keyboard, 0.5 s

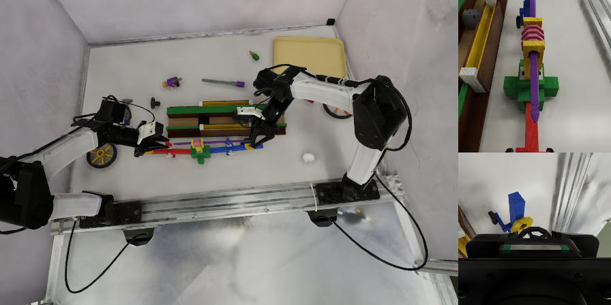R 69 768 337, -48 72 -50, 6 -54 -84, 45. L -221 767 323, 83 55 2, 3 0 -100, 20. Camera 885, -1 93 36, 100 2 0

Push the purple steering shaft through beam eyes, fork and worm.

R> x45 L> s1 x20
